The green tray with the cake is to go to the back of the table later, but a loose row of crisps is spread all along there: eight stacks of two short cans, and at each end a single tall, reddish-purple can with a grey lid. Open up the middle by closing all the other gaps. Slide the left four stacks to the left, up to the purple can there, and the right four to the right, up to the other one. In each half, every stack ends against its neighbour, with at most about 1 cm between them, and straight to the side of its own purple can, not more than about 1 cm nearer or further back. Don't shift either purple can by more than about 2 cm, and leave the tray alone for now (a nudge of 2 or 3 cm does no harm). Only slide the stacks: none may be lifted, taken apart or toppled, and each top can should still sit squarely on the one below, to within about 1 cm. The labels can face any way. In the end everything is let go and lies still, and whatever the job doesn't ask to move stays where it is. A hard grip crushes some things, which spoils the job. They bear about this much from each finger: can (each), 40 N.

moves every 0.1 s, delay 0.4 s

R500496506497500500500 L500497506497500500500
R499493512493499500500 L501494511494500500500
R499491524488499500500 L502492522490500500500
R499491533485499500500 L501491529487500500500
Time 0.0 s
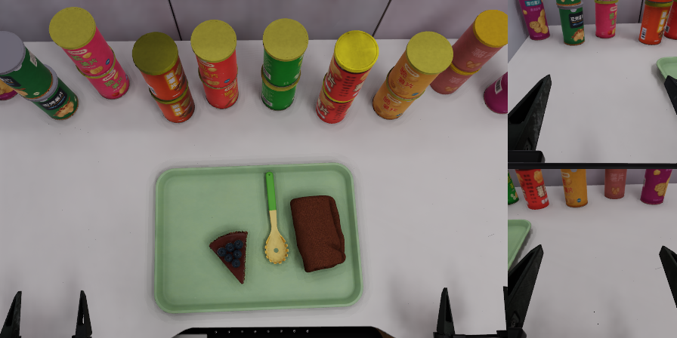C577 R581686244498501600600503502093 L415683243500500600600505500092

R499497529486499500500 L500496525488500500500
R498504532486499500500 L502501528489501500500
R499505536487499500500 L502502532490501500500
R499505541486499500500 L503503537488501500500
R500508528489500500500 L502505526490500500500
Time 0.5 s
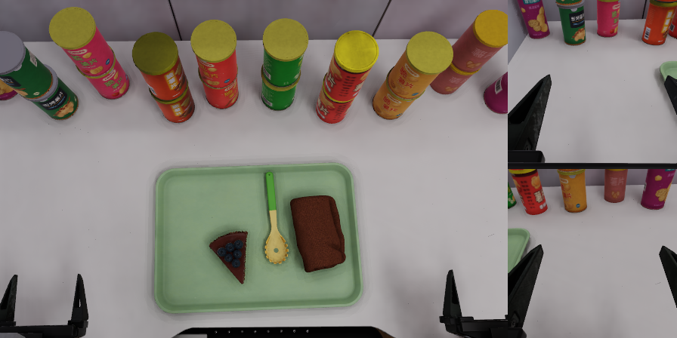C577 R581679252498509600600503501093 L415679250499510600600505501092

R500510529491500500500 L501507526492501500500
R501509533492500499500 L501507530493501499500
R502510540491500499500 L496508537492499499500
R501511528492499500500 L499509526493500500500
R504514528493500500500 L496510525495500499500
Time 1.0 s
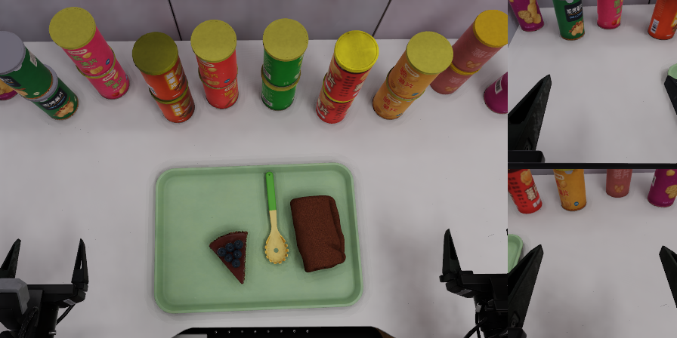C577 R581678267498522598600503501093 L415678263500522597600505499092

R505512532495500500500 L495509529496500499500
R506514539494500500500 L491511536495499499500
R504514526494500500500 L495511525495500499500
R505516526495500500500 L492513524496499499500
R507515531497500500500 L490512527497500498500
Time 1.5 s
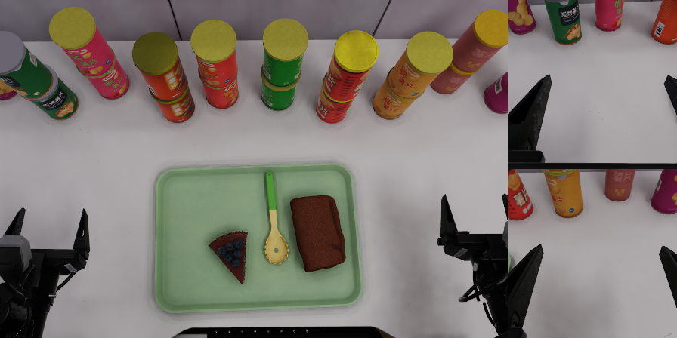C577 R582679281499528596600502501093 L414679275500528596600504498092

R509517537496500500500 L487514533497500498500
R506517525495500500500 L490512523497499499500
R506518524496500500494 L490514522497499499495
R508517529498499500494 L488514526499500499495
R510521536 L485517531
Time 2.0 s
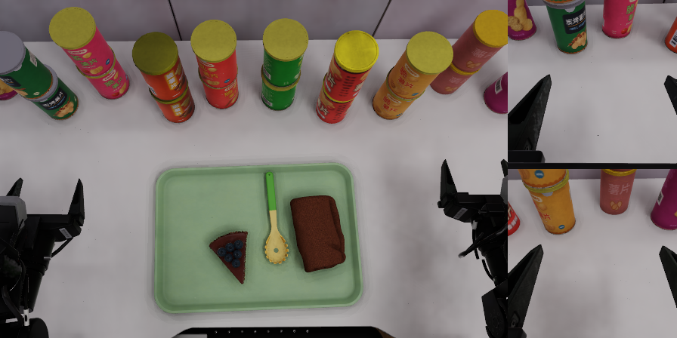C577 R584681296500530595600501500093 L410682288500531595600503499092

R507520524496500501500 L489516521497500498500
R506522523497500501500 L490518520
R508521528 L488516524500500499500
R509524531 L486520527
R506523522497500500500 L490519519
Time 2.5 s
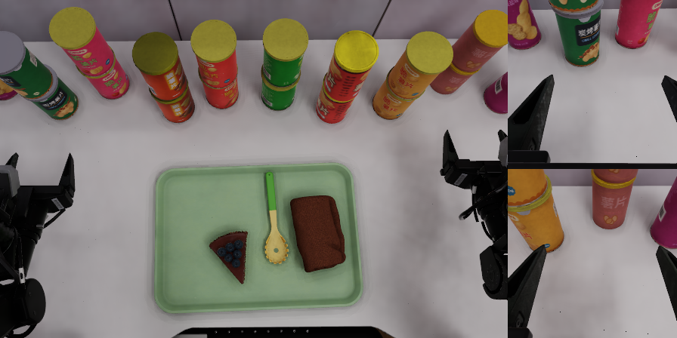C577 R588685308500531595600501500088 L405686298500531595600503499088

R504521518 L492517516
R504518516 L494514515500500499500
R504517515 L494513515
R503516512499500500500 L496514511
R502513510 L497511509
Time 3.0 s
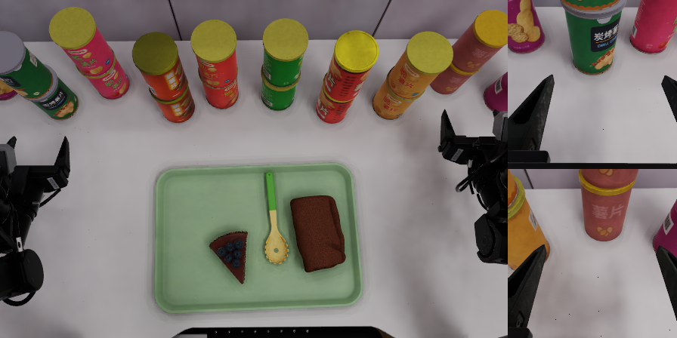C577 R591692321500531595600501500088 L399693308500532595600501500088

R501512508 L498508508501500499500
R501510507 L498507508
R501509507 L498508507
R501508507 L498507506
R502508506 L498506506
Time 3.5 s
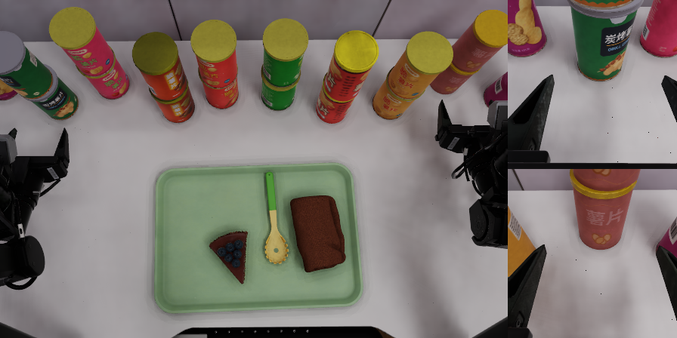C577 R592697327501531595600500499088 L397697313500531595600502500088

R501507504 L499504505
R501505501 L500503503
R500504500 L501501502
R500502500
R500503500
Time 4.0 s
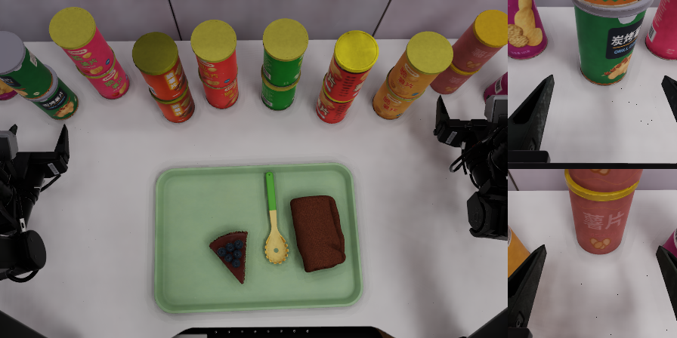C577 R593699330501531595600500499088 L395699316499531595600502500088

R500503500
R500502500
hold
hold
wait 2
R500501509502500500500 L501500510502500500500
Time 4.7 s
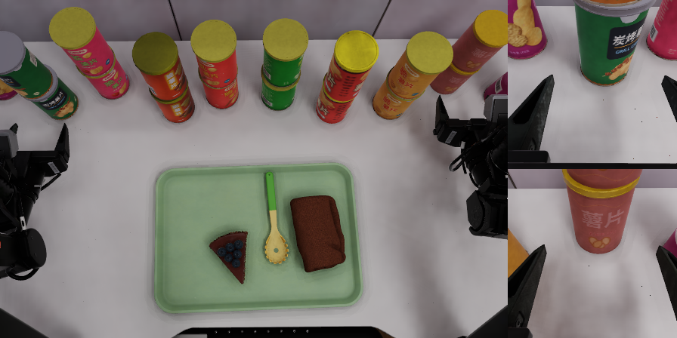C577 R593700330501532595600500499088 L395700316500531595600501500088

R500501519504500500500 L503499519503500500500
R500503530505500500500 L504501529504500500500
R500505536505500500500 L505503535505500500500
R500506532504500500500 L503504531504500500500
R498507525503499500500 L502506525503501500500
R498506516502500500494 L501504516502500500494
R498504511501500501494 L501504510501500500494
R497503506500500501488 L501503505500500500488
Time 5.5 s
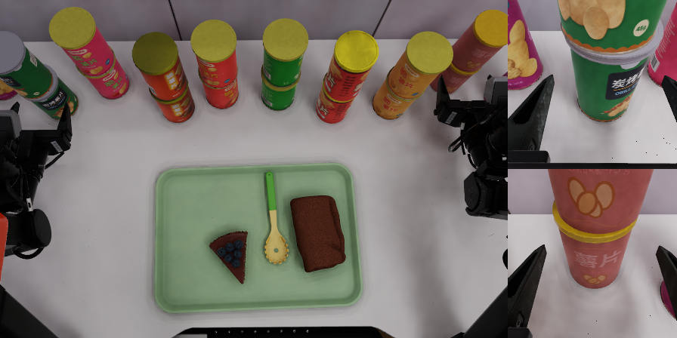C577 R594698341501524597600500499088 L396698328500523597600501500088

R498501503500500500488 L500501502500500500488
R497501500500500500488 L500500500500500500488
R498501500500500500488 L500500500500500500488
R499501499500501500488 L499500501500498500488
R500501498500502500490 L498500502500497500491
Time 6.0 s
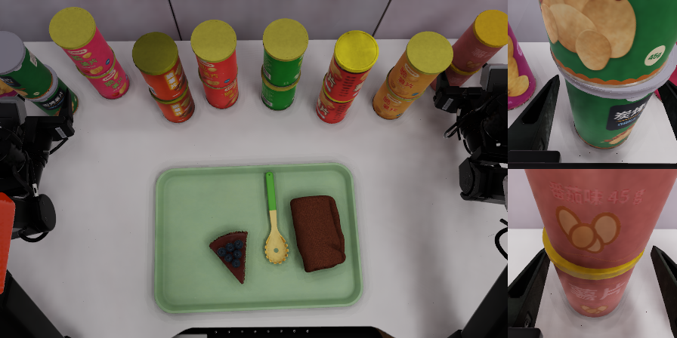C577 R594700348501521598600500499076 L396699334500521598600501499076

R502501496500505500491 L497500504500495500494
R503501494499507500494 L496500506500493500494
R504500491499509500494 L495500508500491500504
R505501489499511500504 L494500510500489500500
R505500487500513500500 L493500511500487500500
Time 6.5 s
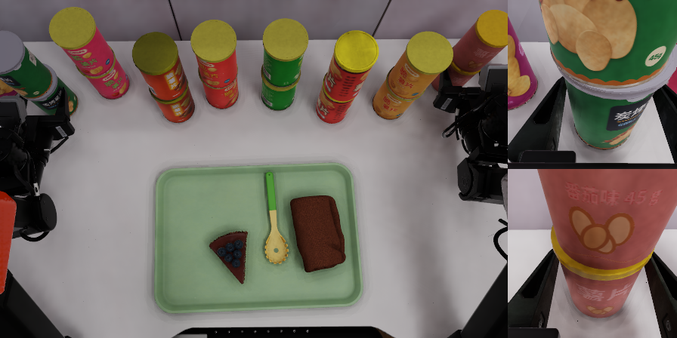C577 R594700348503520598600500497064 L396699334498521598600501502066

R505500487500514500500 L493500512500487500500
R506500486499514500500 L492500513500486500500
R507500487499513501500 L491500513500487500500
R504501491499508501500 L495500509500492500500
R504501493499505500500 L495501506500495500500
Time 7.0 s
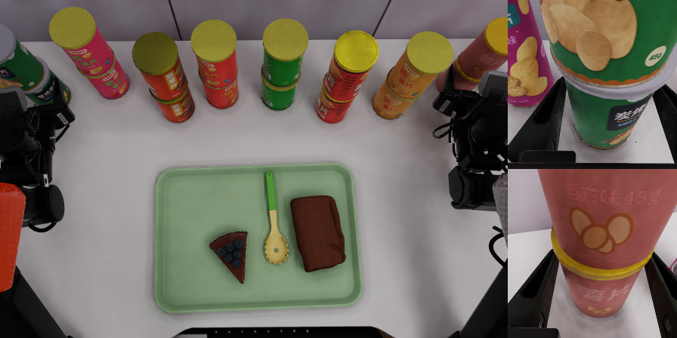C577 R598700344522520596598500478064 L392699338479521595598501522066

R505501494500505500500 L494500505500495500500
R505501494500505500500 L493500505500495500500
R505501494499505500500 L493500505500495500500
R505501494499505500500 L493500505500495500500
R505501494499504500500 L493500504500496500500
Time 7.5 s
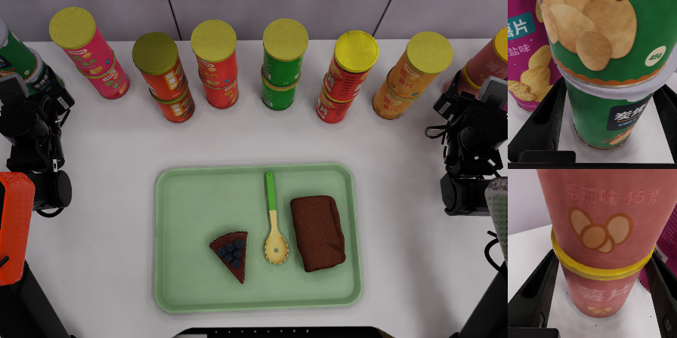C577 R601700340537520591593501462064 L388699343463521591593501537066

R504501495499503500500 L495500503500497500500
R502501496 L497500502
R501501497
R501501498
R500501498
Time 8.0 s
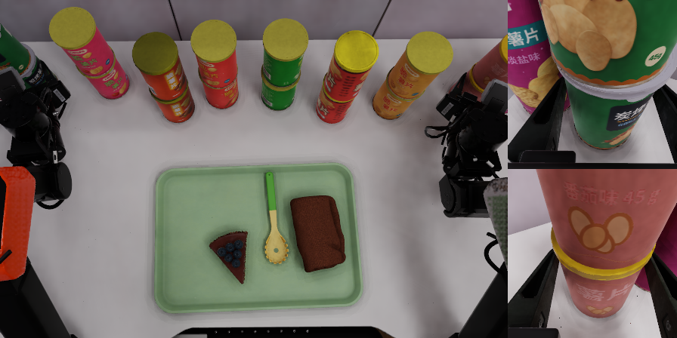C577 R603700338543520588590501456064 L385699345457521588590501544066

R500501498
hold
hold
hold
hold
R500501500500500500514 L500500499500500500514
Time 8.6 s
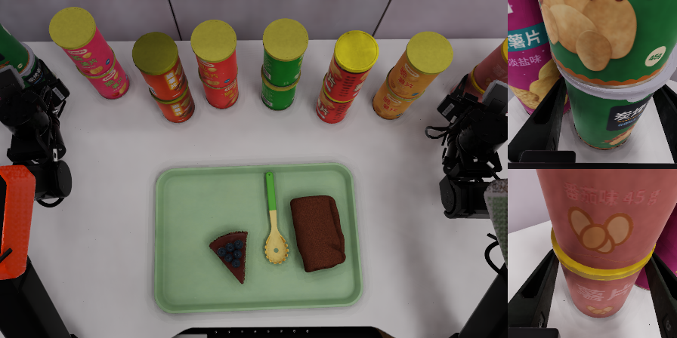C577 R603700337544521587589500455064 L384699345456521587589501545066

R500501500500500500511 L500500499500500500510
R499499498501500500507 L501500497500500500506
R498498497 L502500496
R494498491501499500500 L505500489500501500500
R491497486501498500500 L509499483500502500500
R483495478500496501509 L516498475498505500507
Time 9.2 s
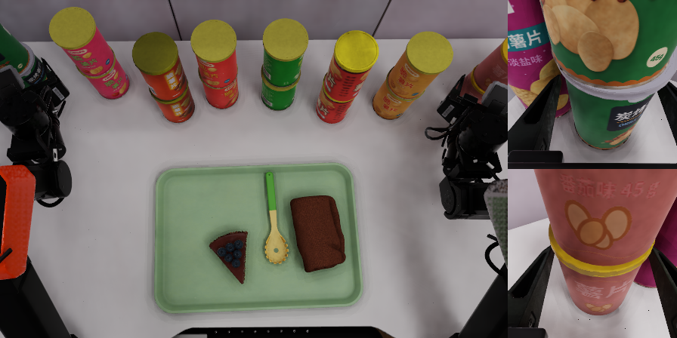C577 R604700336545522587589500454075 L384699345456521587589501545076

R479493472499494502509 L520497470497507499507
R483492481500495502506 L515495478498505499505
R481489484500493502500 L518493481498506499500
R474491481498491502500 L525496479497509499500
R474493480498491502500 L526497479496509499500
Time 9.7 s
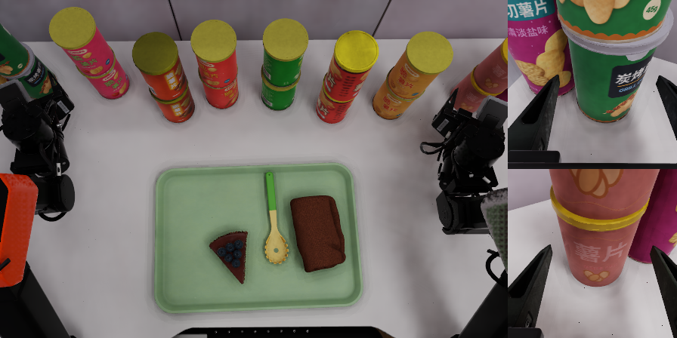C577 R600703329542525587590499457080 L388701338458523588590502543081

R471491484500489501500 L527496482497511499500
R467492486500487501500 L531495484498513499500
R473494490500490501500 L524496488499510500500
R474493494501490500500 L526497492500510500500
R472495496502489500500 L527498494500511500500
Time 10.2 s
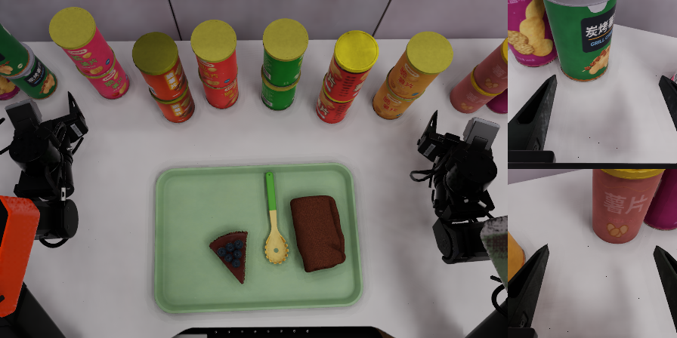C577 R590702319531531590595500468083 L398700329470529591595501531083

R472496497502489501500 L527499495500511501500
R478496500502492501500 L522498498501508501500
R481495503501493500500 L518498501501507500500
R482495504501494500500 L516499502500506500500
R486495504502495500500 L512500502500504500500
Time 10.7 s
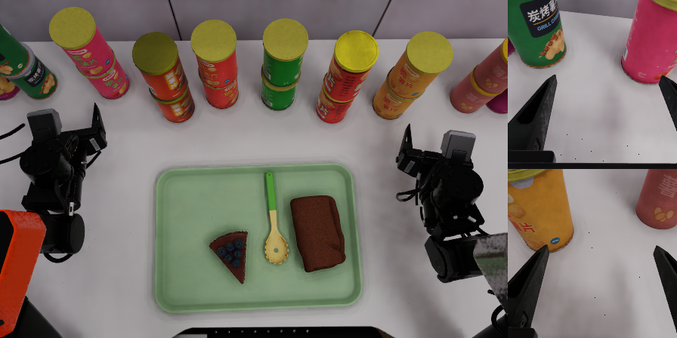C577 R576702315514532594599500485083 L410700325486531594599501514083

R488496504502496500500 L511499502500504501500
R490497503502497500500 L510500501500504501500
R489497503501497500500 L510500501500504500500
R489498504501496500500 L510500502500504500500
R490498504501496500500 L509501502500503500500
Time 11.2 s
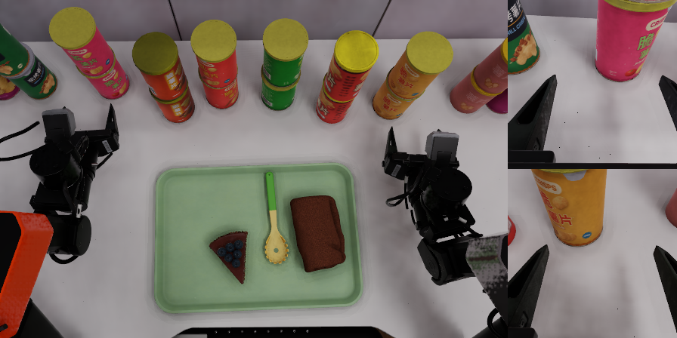C577 R569701315506533594600500494083 L417699325494531595600501506083

R493498503 L506501501
R495498502 L504501500
R497498502 L502500500
R497498502 L502500500
R497498502
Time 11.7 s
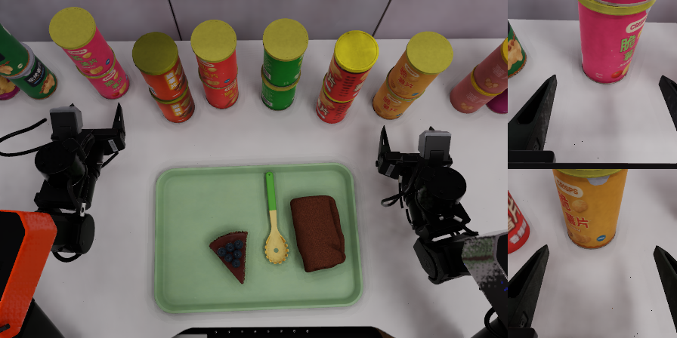C577 R565701315502532595600500498083 L421699326499530595600501501083

R497498502
R498499501
hold
hold
hold
R499499511502500500500 L501500511501500500500
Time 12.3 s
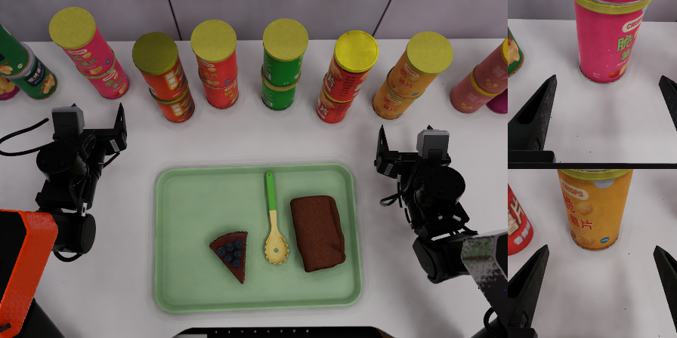C577 R565700316501532595600500499083 L421699326499530595600501501083

R498499521504500500500 L502500521503500500500
R499501531505500500500 L502502532505500500500
R500505535504501500500 L501504536505500500500
R502506525 L500505525
R503506519501501500500 L500506519502500500500
R503504518502500500500 L500503520503500500500
R504503516502501500494 L499502517502500500494
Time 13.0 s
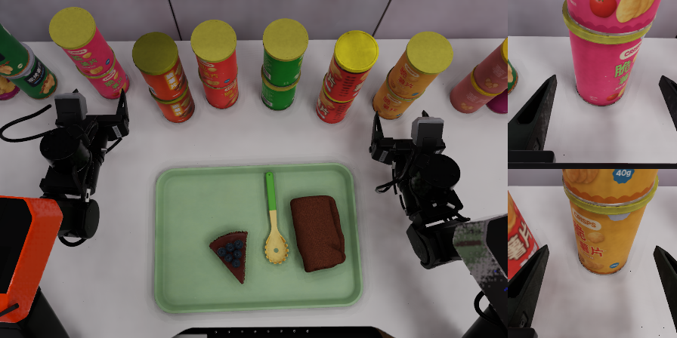C577 R562699324499525597600501501083 L422698335500525597600501500083

R503504511501501500494 L498503511501500500494
R503503506500501499488 L497503505500499500488
R503502503500501499488 L497502502500499500488
R502501500500500500488 L498501501500499500488
R502502500500500500488 L499501500500500500488
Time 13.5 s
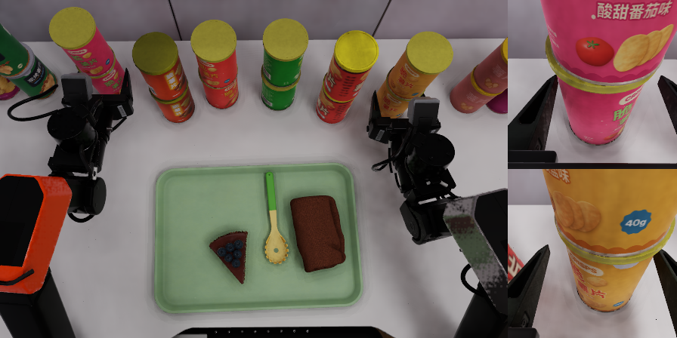C577 R562699333499521598600501500082 L423698344501521598600501499082

R503502500499502500491 L498501500500499500491
R505501500499503500494 L497501500500497500494
R508501500499505500494 L494501500500495500494
R511501501500508500504 L491501500500493500504
R515501501500511500500 L488501500500490500500
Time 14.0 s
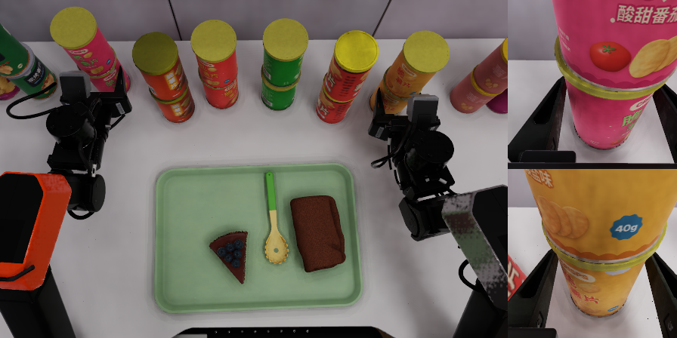C577 R562699334500520598600501500066 L422699345500520598600501500066

R516502502499512500500 L486501500500488500500
R518501502499514500500 L484501501500486500500
R520502502499515500500 L483501501500485500500
R522502502500515500500 L482501500500485500500
R523502502500515500500 L481501500499486500500
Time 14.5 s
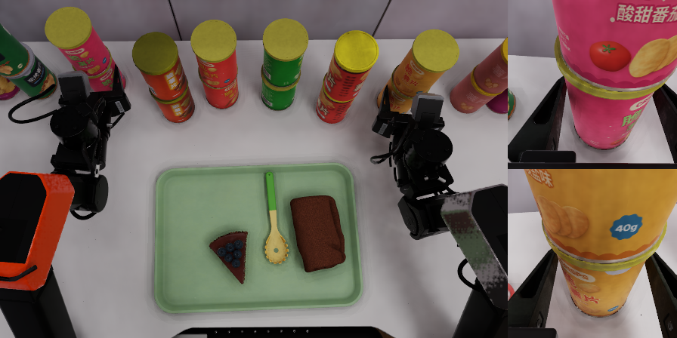C577 R566699335509520598600501491066 L420699345491520598600501509066

R515502502499510500500 L487501500499491500500
R513502501499506500500 L488501501500494500500
R515502500499505500500 L487501500500494500500
R518502500500506500500 L485501500500494500500
R517502500500506500500 L486501500500495500500
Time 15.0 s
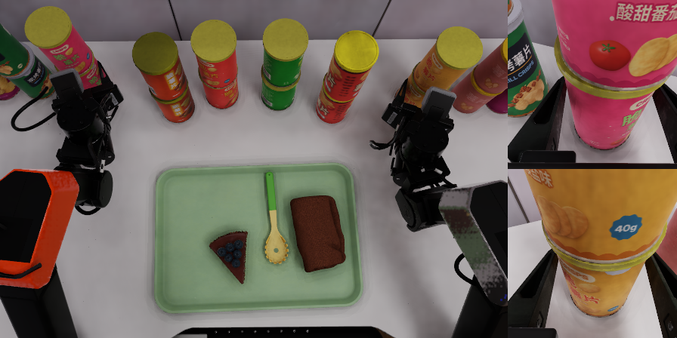C577 R575699336532520592594501467066 L412699345468520593595501532066

R514502500499505500500 L487501500500495499500
R513502500499504500500 L488501500500496499500
R513502499499504500500 L488501499500496500500
R513502499499505500500 L488501499500496500500
R511502499499504499500 L490501499500496500500
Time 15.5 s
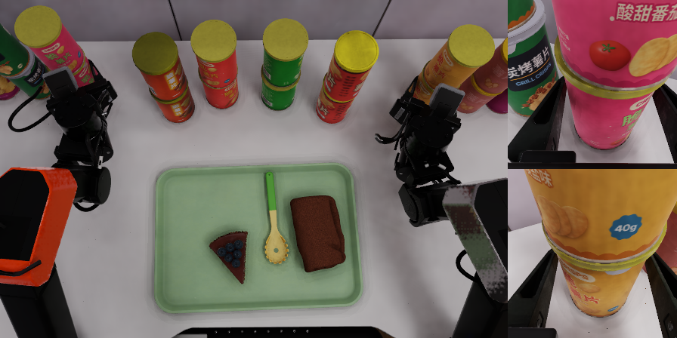C577 R580699337539521590592501460066 L407699345461520590592501540066

R508502499 L493501500
R506502499 L495501500
R505502499 L496501499
R505502499 L496501499
R504502499 L496501499
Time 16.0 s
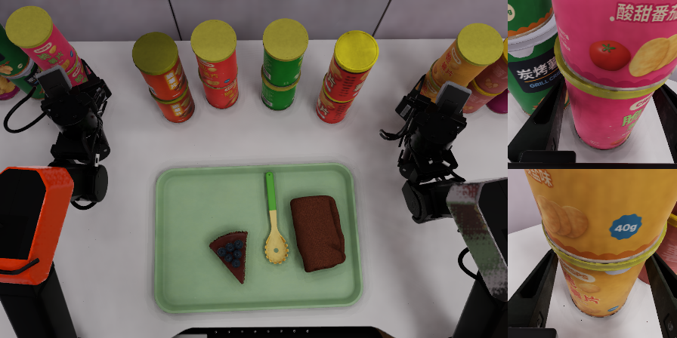C577 R584699337543521588590501456066 L404699345457520588590501544066

R503501499 L496501499
R502501499 L497501499
hold
hold
hold
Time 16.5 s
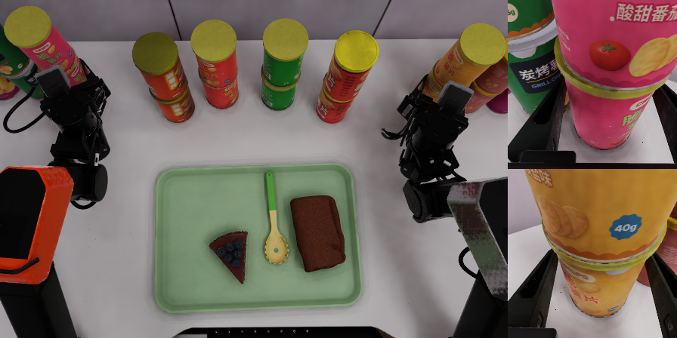C577 R585699337544521588589501455066 L403699345456520588590501544066

R500501499500500500514 L500500500500500500514
R500501499500500500511 L500500500500500500511
R498500498500500500507 L502500498500501500506
R495498498 L503500496
R492497491501498501500 L507499489
R489497485 L510498483500502500500
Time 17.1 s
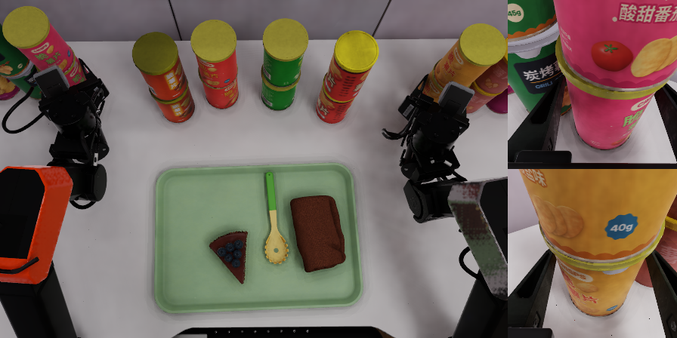C577 R585700337544521587589501454073 L403699345456520587589501545073

R482496478499496501506 L517496475499505499508
R476493475499494502506 L522495470497506498508
R481491482500495502500 L518493478498505499505
R479491484500494502500 L521492480499506499500
R474493481498493502500 L525495476497508498500
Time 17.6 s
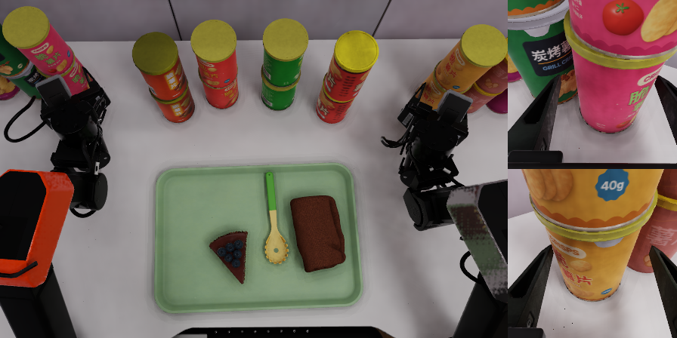C577 R585702332545523586589499454078 L404701340456522587589502545078

R470494479497492503500 L529495474496509498500
R469491482499491502500 L531492476498509498500
R467491484500490502500 L533493477500510499500
R466493486500490502500 L533495478500510499500
R466494488501490501500 L535496480500510499500
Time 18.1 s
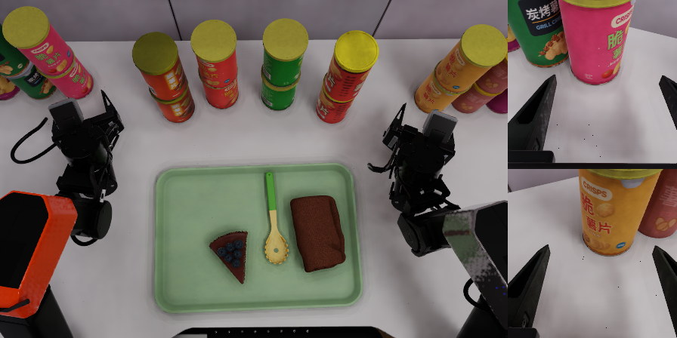C577 R575702322536529589593499462082 L413701329464529589593502536084

R464494490501490501500 L537495482501511500500
R464495491501490501500 L536495484501511500500
R463495494501490501500 L537497486501511500500
R463495497502490501500 L537497488501510500500
R465496498502490501500 L536497489501509500500
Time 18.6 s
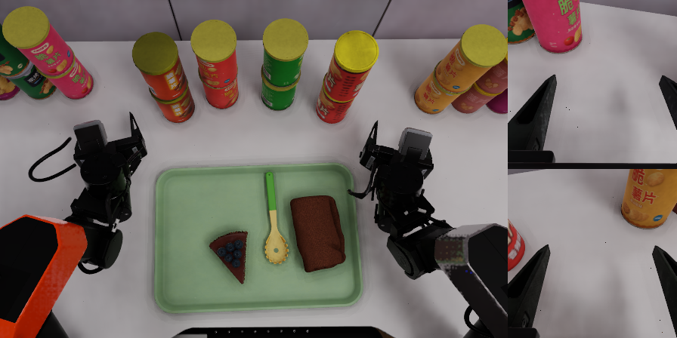C577 R561702315523532592597499476082 L427701319478532592597502523084

R477498499501493501500 L524498493500506500500
R480498501500495501500 L520498497500505500500
R480497502501495501500 L519498499500504500500
R479497502501495501500 L520497500501504499500
R482499502500496501500 L518498500501504500500
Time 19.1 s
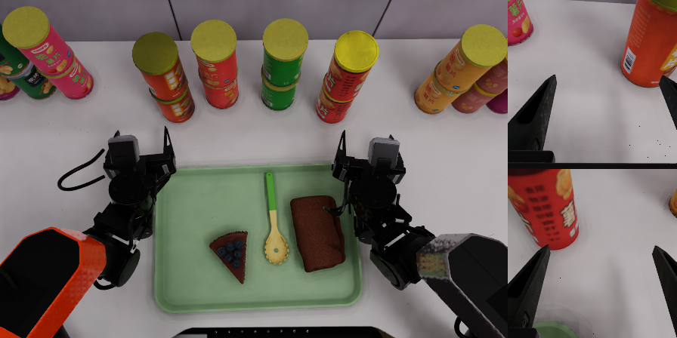C577 R546701312510532594599500489082 L443700314492531595600501508084

R484498502500496501500 L514499500500503500500
R486499501501496500500 L513499500
R487499500501497500500 L512498500501502500500
R487499501501497501500 L512499500501503500500
R487498501501497501500 L511499500
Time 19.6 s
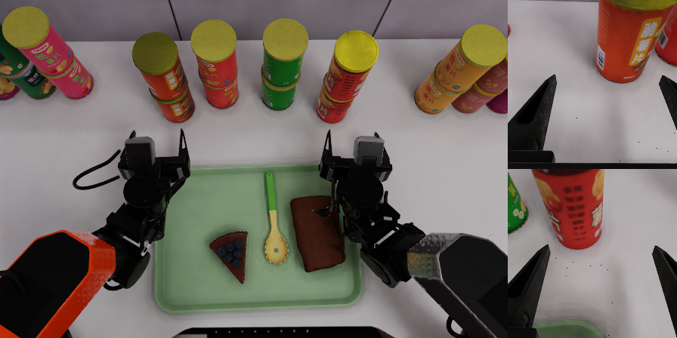C577 R539700313505532595600500494082 L450700313497531595600501503084

R489498501 L510498500
R491498500 L507498500
R494498500 L504499499
R495498499 L503499500
R495498499 L503499500
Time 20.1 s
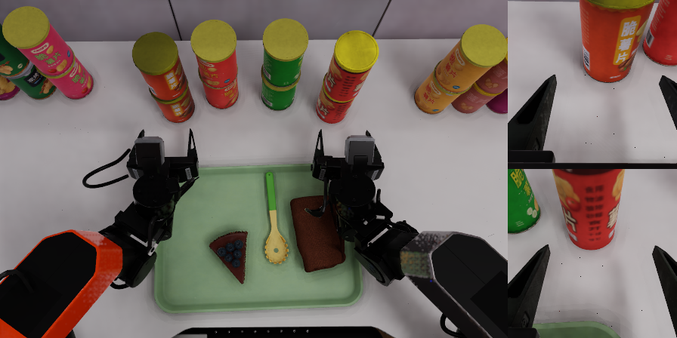C577 R536701314503531595600500497082 L454700314498531595600501501084

R495498499 L503499499
R496497499 L502499499
R497498500 L501500500
R498498500
R498498500
hold
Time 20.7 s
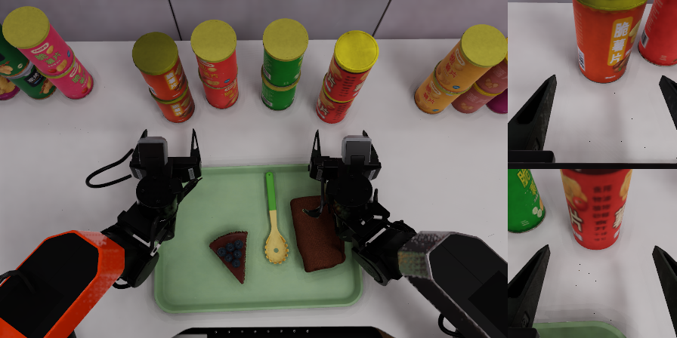C577 R535701314502531595600500498082 L455699313499531595600501500084

hold
hold
hold
R501500511501499500500 L500500511502501500500
R501500521503499500500 L501499521503501500500
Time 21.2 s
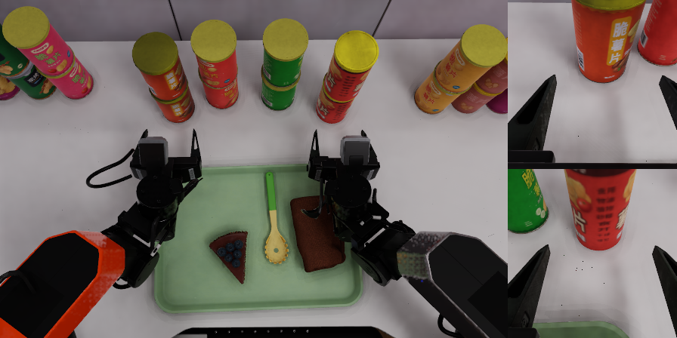C577 R534700314501531595600501499082 L455699313499531595600501500084

R502501532505501500500 L499501532504500500500
R503505537505501500500 L499502538505499500500
R502507525 L498503526503499500500
R503508519501501499500 L499505519502499500500
R501505519502500499500 L500502519503500500500
R501503518502501500494 L500501517503500500494
R503505513501501500494 L499503512501500500494
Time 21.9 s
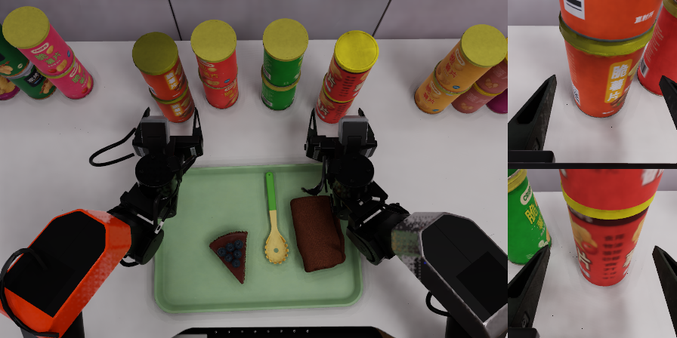C577 R533698325499524597600502500082 L456698325500524597600501499084

R502505506500500499488 L500502506500500500488
R502504503500500499488 L499500503500500501488
R502502501500501500488 L499501501500500501488
R501502501500500500488 L499501500500500500488
R504502501500501500489 L497501501500499500490
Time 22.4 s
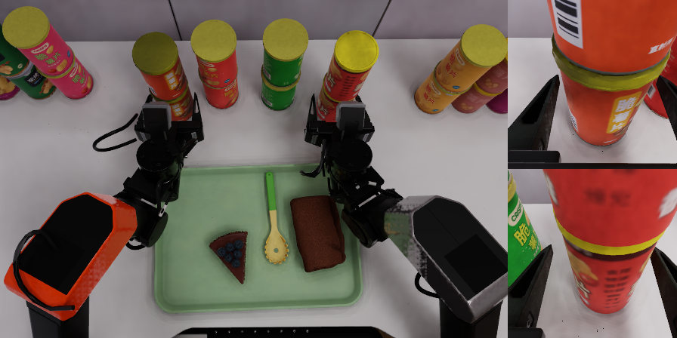C577 R533699331500521598600501500075 L456699332500521598600500500077

R506502502500503500492 L495501503500497500494
R512501503499506500494 L489501506500494500494
R517502503499508500494 L484501508500492500494
R523501504500511500504 L477501511500489500504
R527501505500514500500 L474500513500487500500
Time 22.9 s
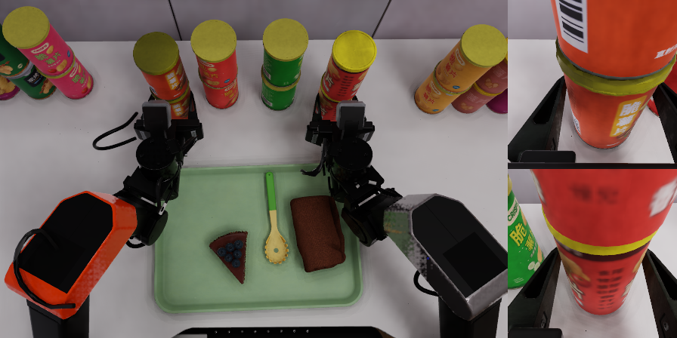C577 R533699332500521598600501500062 L456699332500520598600501500067

R531501505500515499500 L469500515500485500500
R534502506499516499500 L465501516499484500500
R538502506499516500500 L462501517499484500500
R536502505499514500500 L463501515500485500500
R529502503500511500500 L470501512500488500500
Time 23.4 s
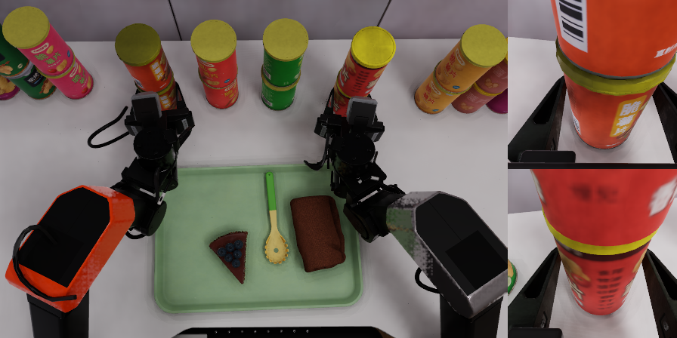C577 R540699333513521597599501486062 L449699336487520597599501513067

R525502502500508499500 L475501508500492500500
R522502501499506499500 L478501506500495500500
R521502501499505500500 L479501504500496500500
R518501500500504500500 L482501504500496500500
R516501500500503500500 L486501503500497500500
